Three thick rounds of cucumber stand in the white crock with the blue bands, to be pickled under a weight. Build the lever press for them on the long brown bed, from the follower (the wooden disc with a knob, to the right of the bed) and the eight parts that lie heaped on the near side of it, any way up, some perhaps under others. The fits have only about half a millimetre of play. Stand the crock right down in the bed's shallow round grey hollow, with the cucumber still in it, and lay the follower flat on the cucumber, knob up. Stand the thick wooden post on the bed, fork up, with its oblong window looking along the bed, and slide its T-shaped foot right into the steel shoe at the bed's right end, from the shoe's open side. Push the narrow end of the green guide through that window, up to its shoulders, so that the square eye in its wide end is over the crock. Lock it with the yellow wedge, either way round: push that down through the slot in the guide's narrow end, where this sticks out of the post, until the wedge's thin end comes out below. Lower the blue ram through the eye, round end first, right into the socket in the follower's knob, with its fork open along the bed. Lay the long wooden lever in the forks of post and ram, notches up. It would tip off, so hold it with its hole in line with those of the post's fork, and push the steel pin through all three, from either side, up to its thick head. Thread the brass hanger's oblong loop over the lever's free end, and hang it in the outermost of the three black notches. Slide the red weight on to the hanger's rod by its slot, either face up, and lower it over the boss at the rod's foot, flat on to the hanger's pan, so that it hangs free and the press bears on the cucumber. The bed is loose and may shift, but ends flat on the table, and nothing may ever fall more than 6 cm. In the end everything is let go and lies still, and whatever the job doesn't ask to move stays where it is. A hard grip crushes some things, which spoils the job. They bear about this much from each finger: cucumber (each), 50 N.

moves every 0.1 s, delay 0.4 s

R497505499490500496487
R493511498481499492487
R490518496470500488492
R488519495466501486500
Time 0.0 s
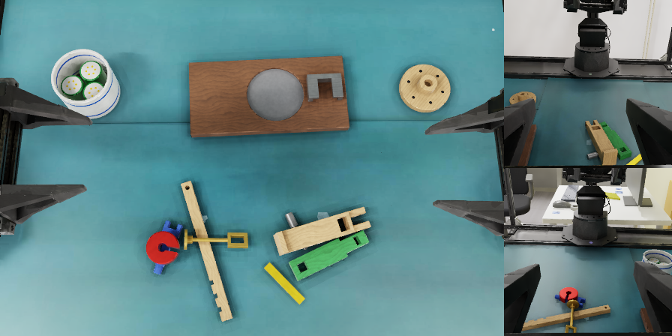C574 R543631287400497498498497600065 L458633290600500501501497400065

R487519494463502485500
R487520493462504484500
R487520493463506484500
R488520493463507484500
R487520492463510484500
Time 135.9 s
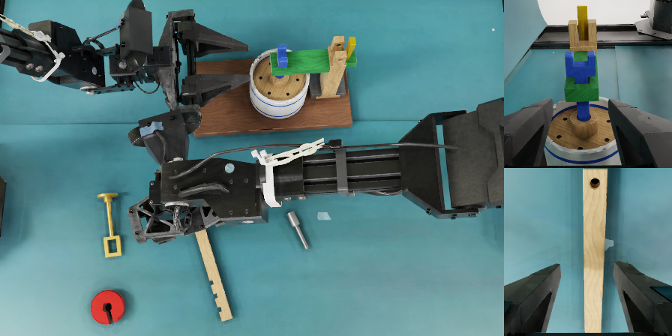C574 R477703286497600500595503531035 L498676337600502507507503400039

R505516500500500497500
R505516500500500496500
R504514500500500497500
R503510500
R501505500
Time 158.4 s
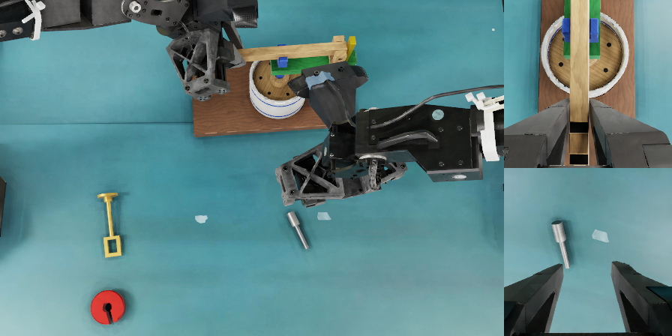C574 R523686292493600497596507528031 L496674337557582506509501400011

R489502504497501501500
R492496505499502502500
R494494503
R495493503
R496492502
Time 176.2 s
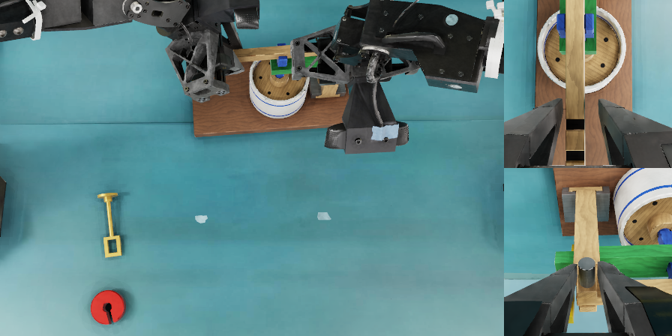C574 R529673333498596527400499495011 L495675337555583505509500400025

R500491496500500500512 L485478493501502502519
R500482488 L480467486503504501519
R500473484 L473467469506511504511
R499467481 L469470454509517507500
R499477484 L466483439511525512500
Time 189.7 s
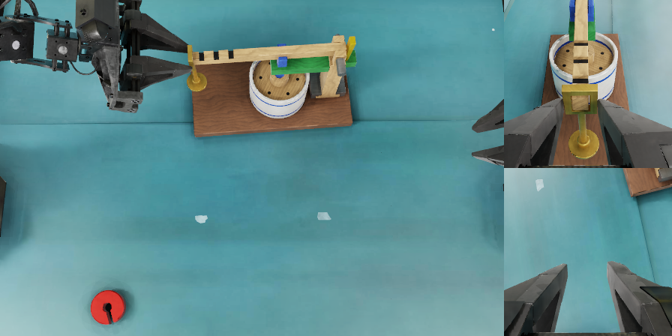C574 R566659302440579510517501598025 L478673336592538505506499400024

L506500500
L506501500
L506500501
L506500501
L504500501
L502500500
L501501500
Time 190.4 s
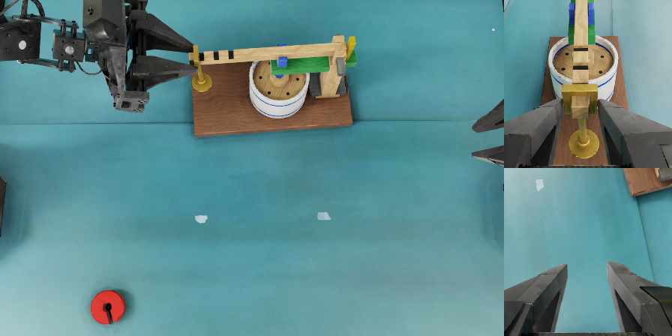C574 R566659302440579510517501598025 L481673336592538505506499400024

L500502500
L500502499
L500502499
L499503499
L499503499
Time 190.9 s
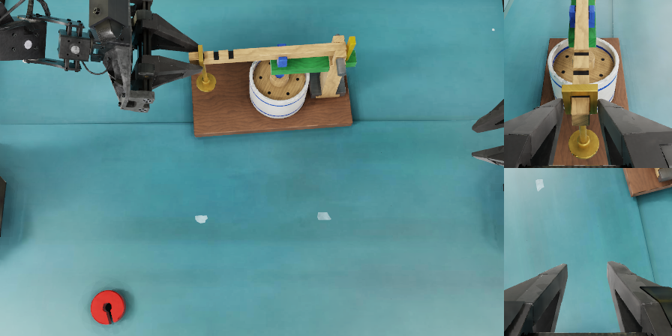C574 R566659302440579510517501598025 L482673337592538505507498400024

L499502499
L499502498
L499501499
L499501498
L499502498
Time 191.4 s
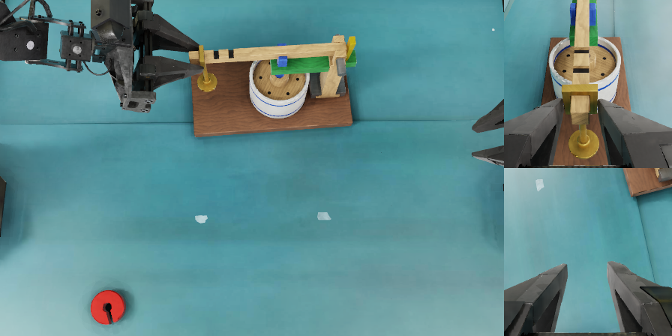C574 R566659302440579510517501598025 L482674337592538506507499400024

L499501499
L498502498
L499501499
hold
hold
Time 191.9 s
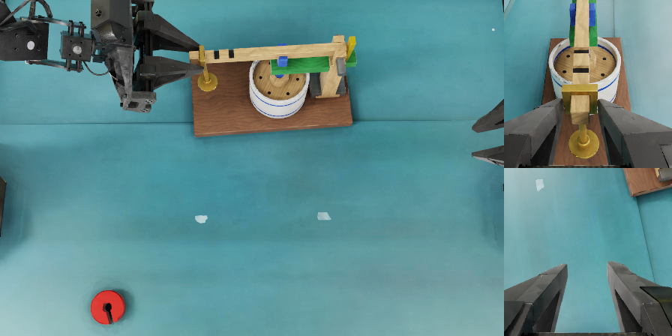C574 R566659302440579510517501598025 L482674337592538506506499400024

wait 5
L500501500
L500501500500500500516
L500500500499500500516
L500500500500500500513
hold
hold
hold
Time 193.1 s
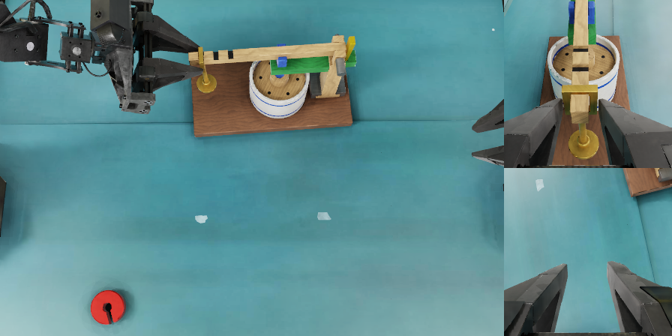C574 R566659302440579510517501598025 L482674336592538505506499400031

hold
L493495501
L487489502502500499500
L475488498502501500500
L467488495502502500500
L464500478505509503527
L465510463507515505527
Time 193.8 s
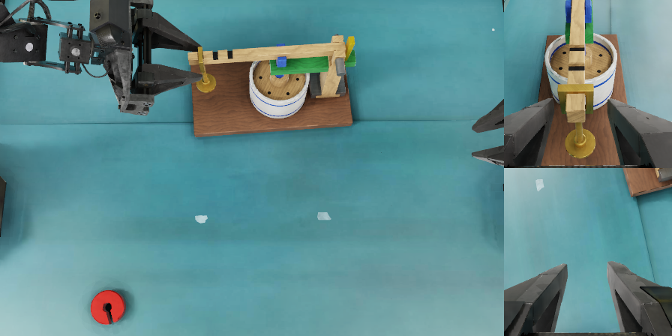C574 R566659302440579510517501598025 L481674336592538505505499400038

L468521446507523507516
L471526438508527507500
L470532436505529507500
L469534434503531508500
L469533433500534508500
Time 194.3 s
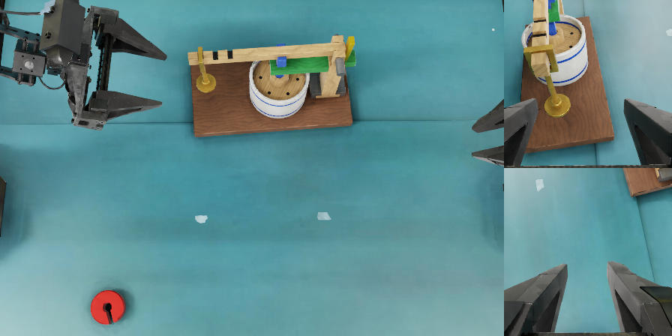C574 R566659302440579510517501598025 L468673326591541494491506401063

L468532432499536507500
L470529436497538506500
L472527438495539506500
L474525443494537505500
L475523448494535505500
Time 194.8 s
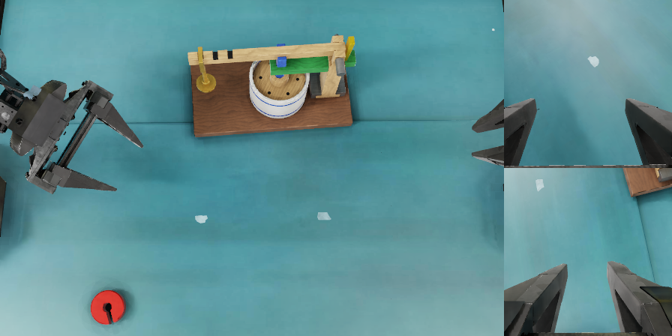C574 R566659302440579510517501598025 L455686298575551458446511417064

L484519460495525503500
L492516469497516502500
L498511481498507502500
L500508489499503501500
L500505496
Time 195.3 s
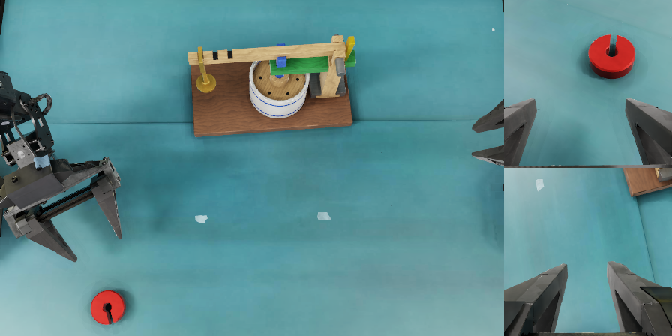C574 R566659302440579510517501598025 L445696275541552425411503454064

L500503499
L499502499
L499502499
L498502500
L499502500
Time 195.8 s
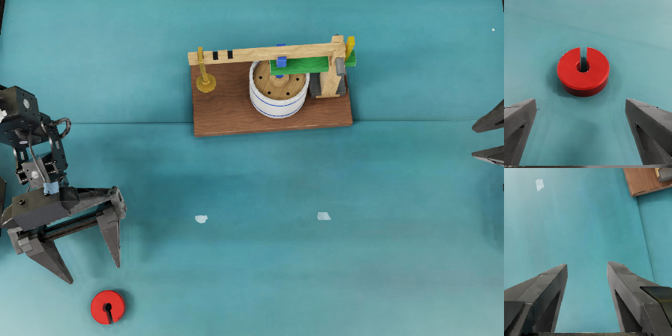C574 R566659302440579510517501598025 L443700266529550418406501467064

L499502500
hold
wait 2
L503505491
L507510482
L508513477500501500500
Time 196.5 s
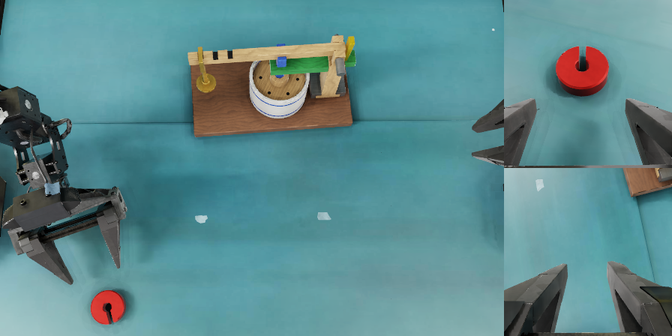C574 R566659302440579510517501598025 L443701266529550418406500467064

L507514477
L507511482
L506509486
L505506491
L503504493
L502501497
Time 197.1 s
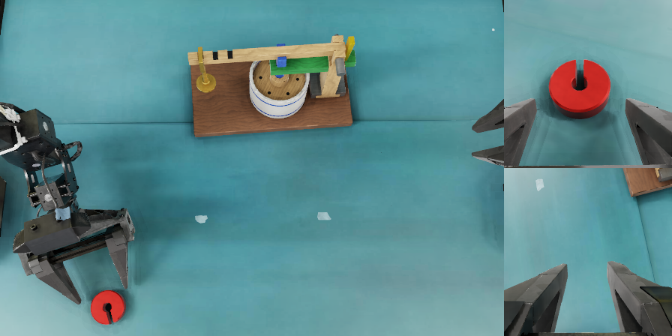C574 R566659302440579510517501598025 L445705258528550418405500468064

hold
hold
hold
L501500500500501500460
L500500500500501500460
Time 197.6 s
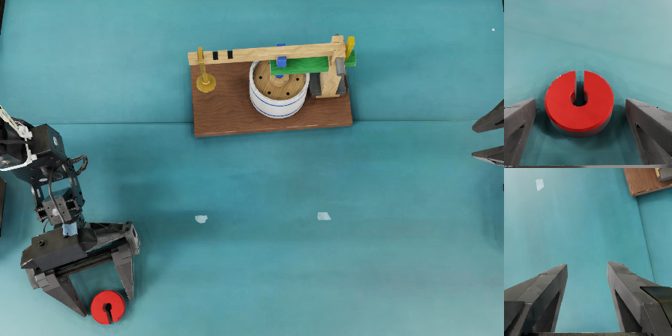C574 R566659302440579510517501598025 L447707255528550418405500467064

L500500500500500500460
L500500500500500501460
L500500500500500501460
L500500500500500500460
L499490500
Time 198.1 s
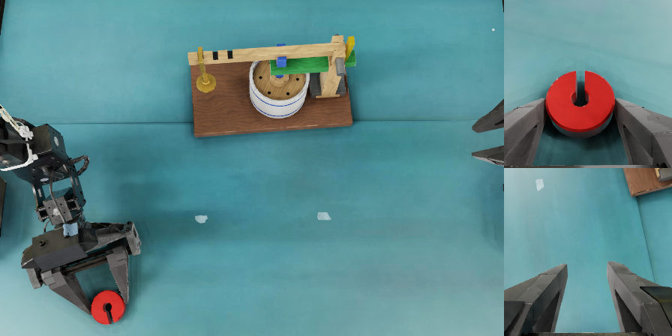C574 R566659302440579510517501598025 L447707255528550418405501468048

L499480500
L499469500
L499464500
L498476500
L498488500
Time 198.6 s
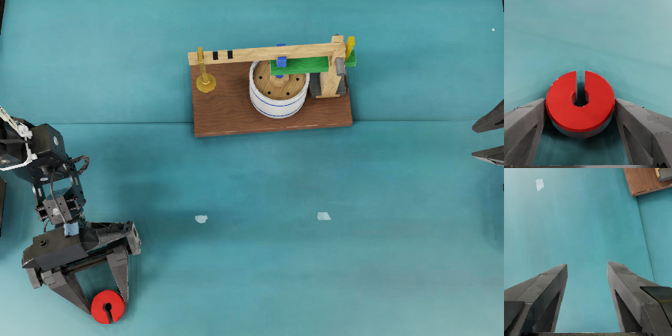C574 R566659302440579510517501598025 L447706255528550418405500468048

L498496499
L499497499
L499497499
L499497499
L499498500
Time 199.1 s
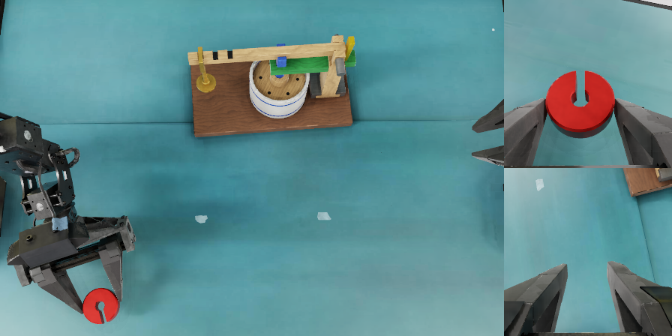C574 R566659302440579510517501598025 L447697255527550418405501469048

hold
hold
hold
hold
L507497517501488501490
L513495534501477501490
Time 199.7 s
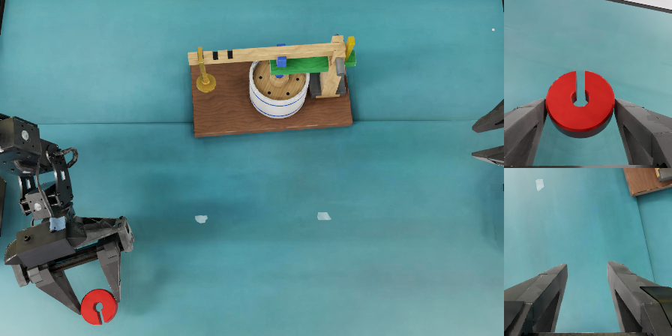C574 R566659302440579510517501598025 L447696255527550418405500469048

L519493555502465501490
L519492568503459502490
L520491575503458501490
L519491578503459500490
L521488581502462499490
L524486583503464498490
L524488584502467499490
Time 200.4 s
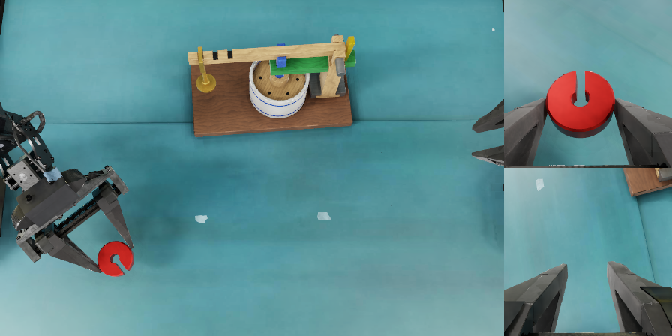C574 R566659302440579510517501598025 L453693274558552437427500432048

L523490583500469499490
L520490580499472499490
L518491575499474499490
L518492558500481498490
L519494542500487498490
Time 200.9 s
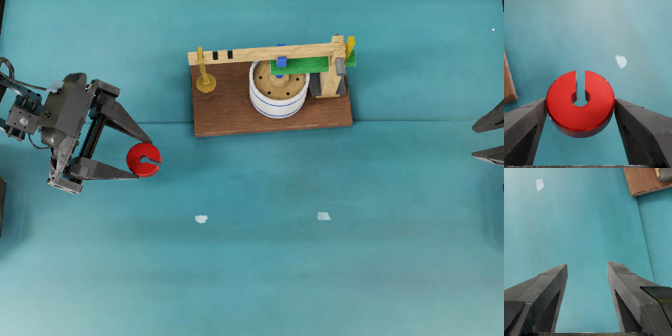C574 R566659302440579510517501598025 L462688309583552479475502403048

L519498523500494499490
L519499513
L516500506
L513500503
L509499503
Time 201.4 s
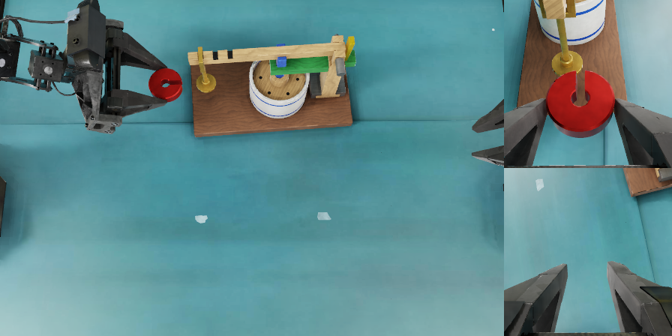C574 R566659302440579510517501598025 L469685333586551505506499400048

L507498502
L506498502
L506497502
L506497502
L504499501
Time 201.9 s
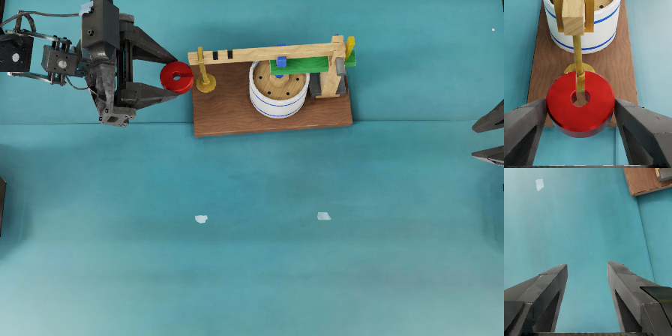C574 R566659302440579510517501598025 L472686335586551506508499400048

L503500501
hold
hold
hold
hold
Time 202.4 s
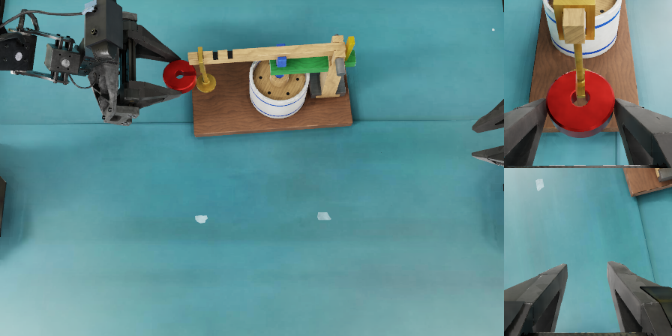C574 R566659302440579510517501598025 L473685336586550506507500400048

L502500501
L503501501
L504501501
L504501500
L504501500
L503502500
L504501500
L504500500
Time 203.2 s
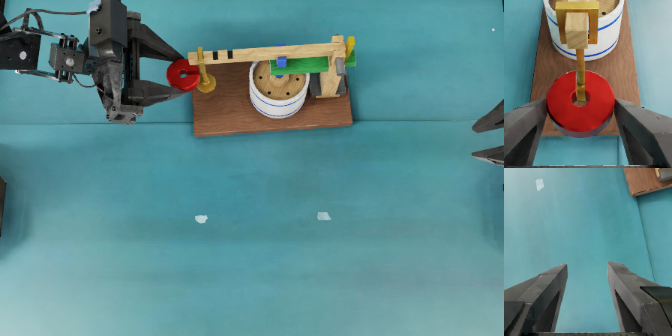C574 R566659302440579510517501598025 L475686336586550506507499400048

L505501500
L506501500
L507502500
L508502500
L508502501
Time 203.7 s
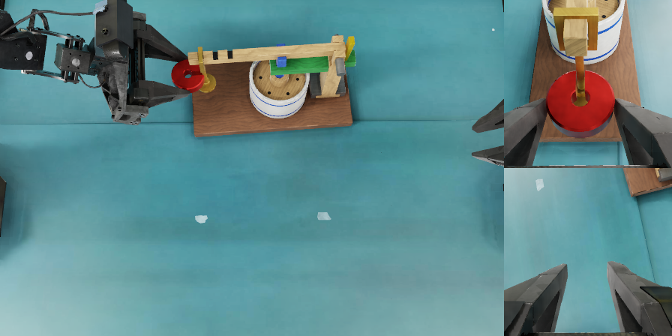C574 R566659302440579510517501598025 L476686336586550506507500400048

L508502501
L506502500
L505501500
L506500500
L505501501
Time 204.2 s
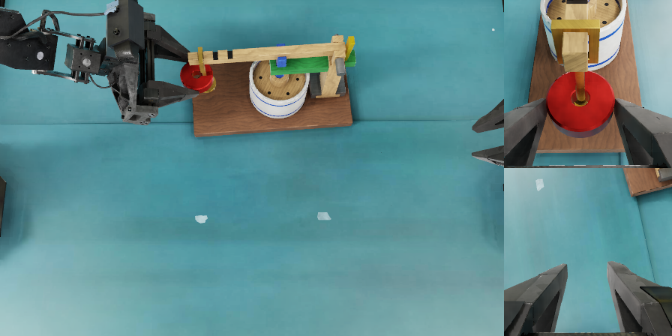C574 R566659302440579510517501598025 L479687336586550506507499400048

L504501500
L502501500
hold
hold
hold
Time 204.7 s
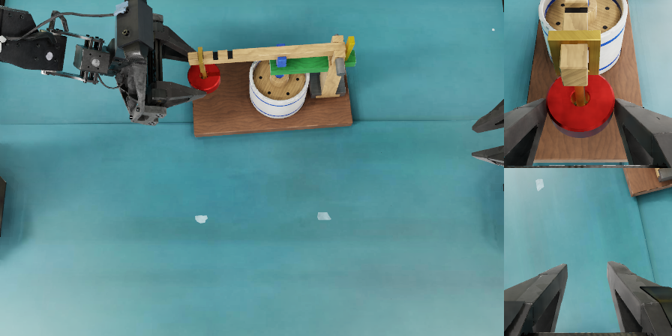C574 R566659302440579510517501598025 L482688337586551506507499400048

hold
hold
hold
L499500500
L498502500
L499502500
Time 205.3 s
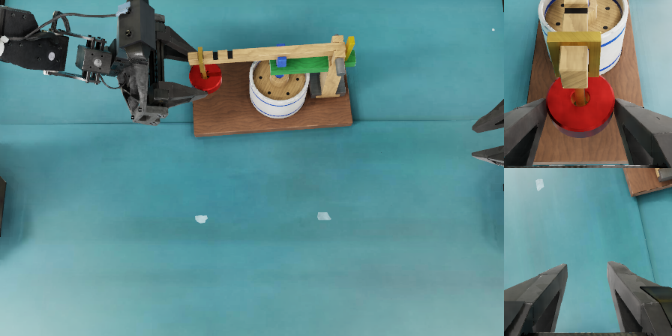C574 R566659302440579510517501598025 L482688337586551506507500400048

L498503500
L498503500
L498503499
L498504500
L498504499
L498504499
L498503499
L498504499
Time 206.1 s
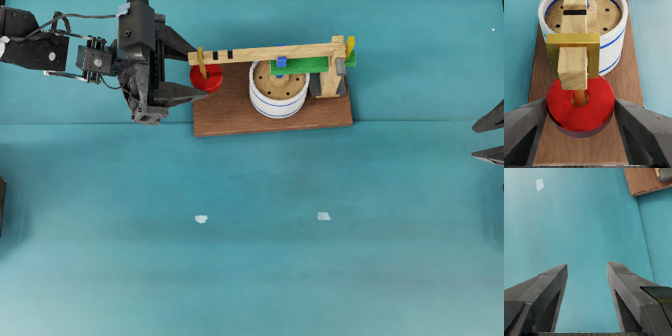C574 R566659302440579510517501598025 L482688337586550506507500400048

L498504499
L498504499
L498504499
L498505499
L497506499
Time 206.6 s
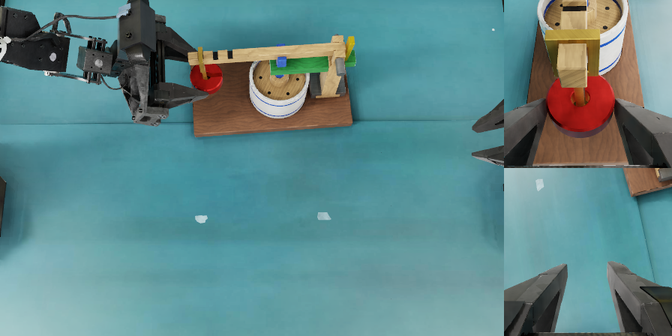C574 R566659302440579510517501598025 L483689337586550506507500400048

L497506499
L497506498
L497505499
L496506498
L496506498
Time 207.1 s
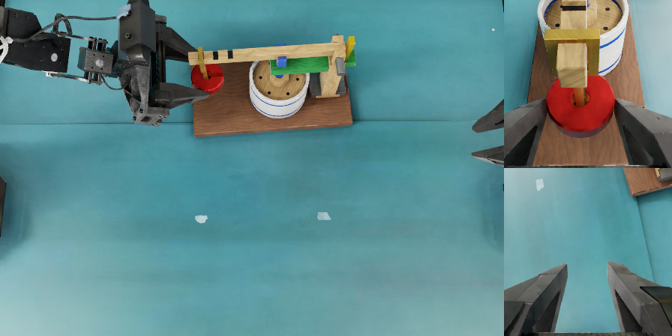C574 R566659302440579510517501598025 L483689337587549506507500400048

L497506498
L497506498
L497505499
L499500500
L500495501500500500490
L500494501
L500492501
L501493502
L501494502
L501495502
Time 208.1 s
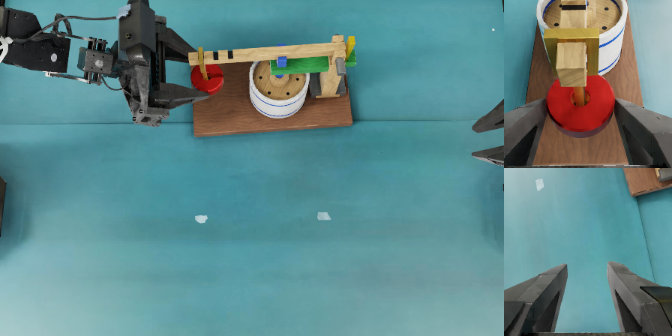C574 R566659302440579510517501598025 L483689336587549506506500400048

L501496502
L501496502
L501497502
L501497502
L501496502
L501496501
L501496501
L501497501
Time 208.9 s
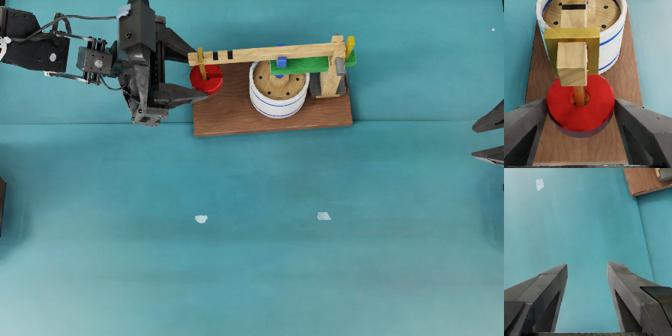C574 R566659302440579510517501598025 L482689336586550505506500400048

L501496501
L501497501
L501497501
L501497501
L501497501
L501497501
L501497501
L501497501
L501497501
L500498501
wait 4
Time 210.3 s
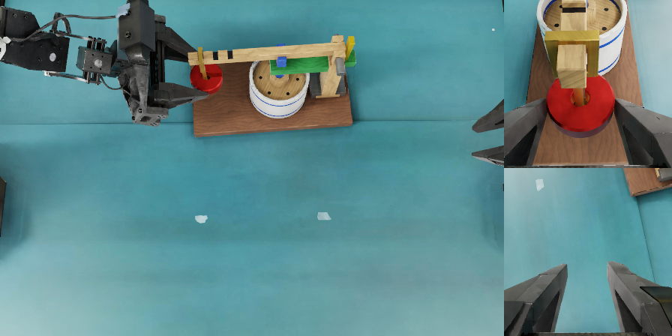C574 R566659302440579510517501598025 L483688337587550506507500400048

L499501499500499501490
L498503499499498502490
L497503499
L498503497
L499503496
L499504496
L499504496
L499504495
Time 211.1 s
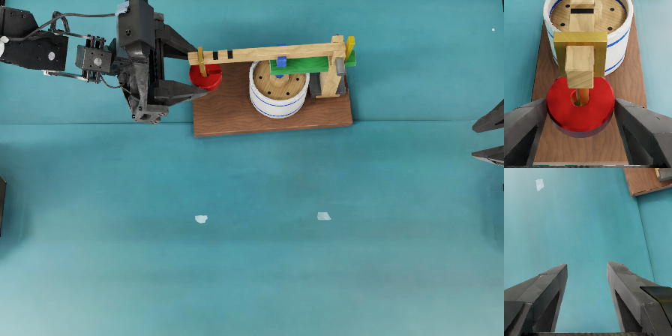C574 R566659302440579510517501598025 L482688338586550508509500400048

L499503496
L500502497
L500501498
hold
hold
hold
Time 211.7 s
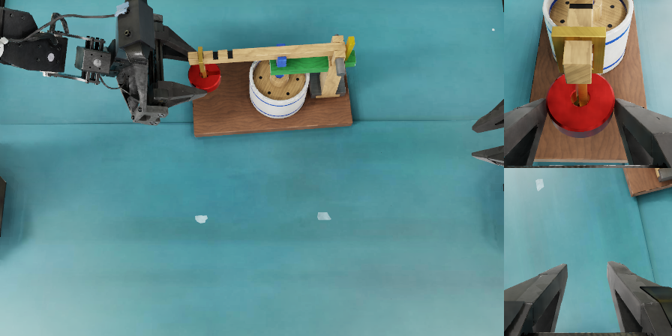C574 R566659302440579510517501598025 L482689337586551508509500400048

hold
L500500500
L501499501
L501500501
L501501501
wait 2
L501502501
L501502501
L501503500
L501504500
L500505500
L500506499
L500505499
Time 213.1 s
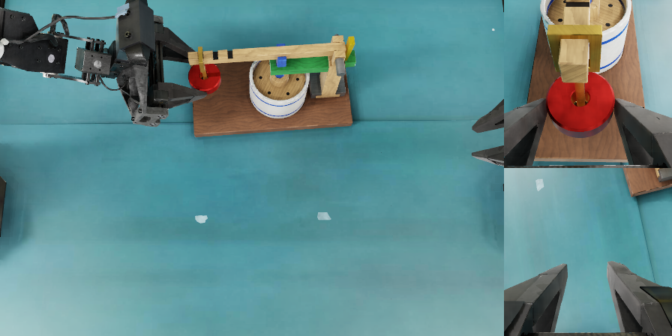C574 R566659302440579510517501598025 L482689337586551508509499400048

L500504499
L500503499
L500503499
L500503499
L499503500
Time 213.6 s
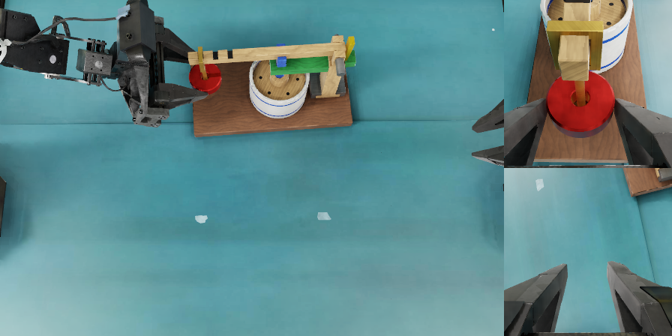C574 R566659302440579510517501598025 L482690337586550508509500400048

hold
hold
hold
hold
L502498502501500499490
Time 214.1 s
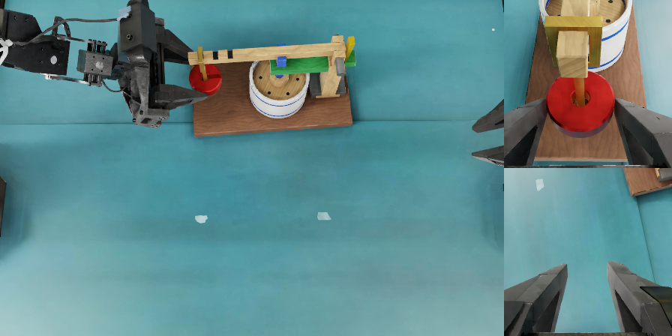C574 R566659302440579510517501598025 L482690337586551507509499400048

L505497505
L505498504501500499516
L504497504501500499516
L503497503501500499514
L502498503
L502498503
L502498502
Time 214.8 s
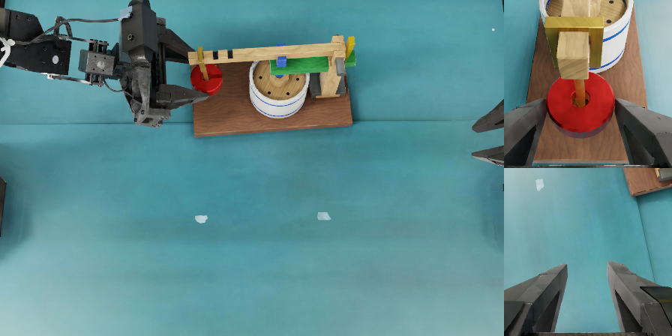C574 R566659302440579510517501598025 L483690337586550507509500400054

L501499502
L491498499499500501500
L481497497
L468488497
L460479498
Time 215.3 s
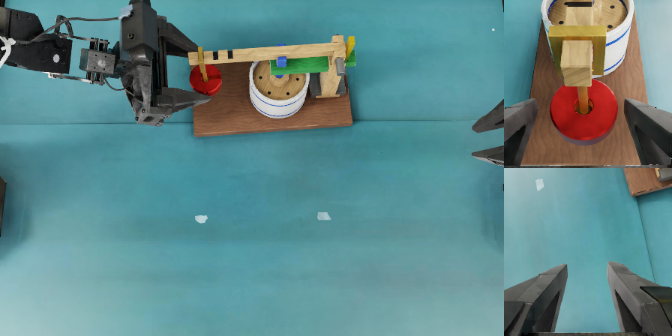C574 R566659302440579510517501598025 L483690337587550508509500400062

L462479498500498500500
L467484496
L480493496
L490497497
L494502498
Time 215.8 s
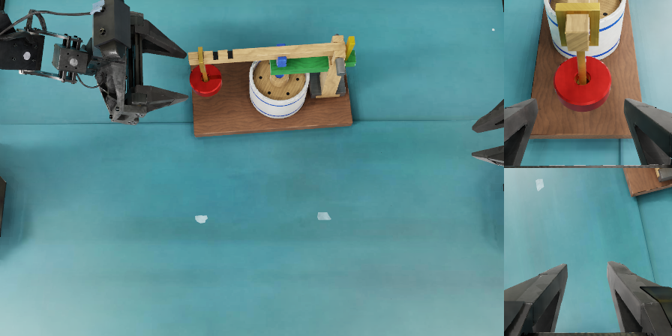C574 R566659302440579510517501598025 L474685336586550507508500400062

L496502498
L496501499
L496501499
L497501500
L498501500
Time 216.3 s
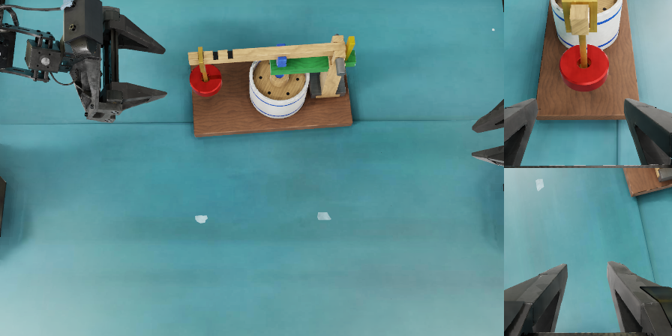C574 R566659302440579510517501598025 L468682336586550507508501400062

hold
hold
hold
hold
hold
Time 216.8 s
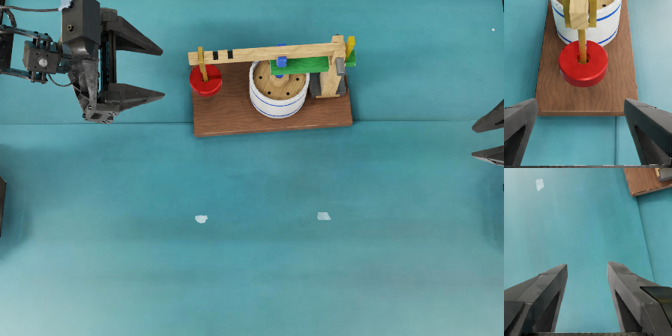C574 R566659302440579510517501598025 L467682336586551508509500400062

hold
hold
hold
hold
hold
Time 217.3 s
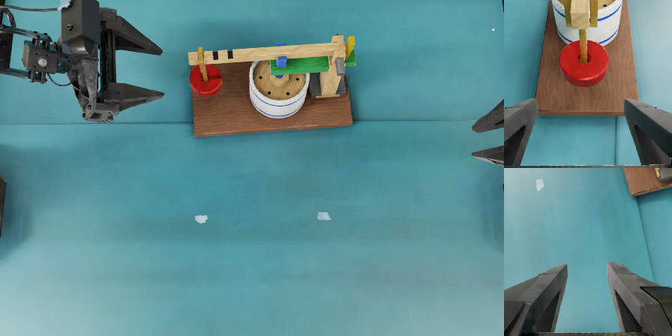C574 R566659302440579510517501598025 L467682336586551508509500400062

hold
hold
hold
hold
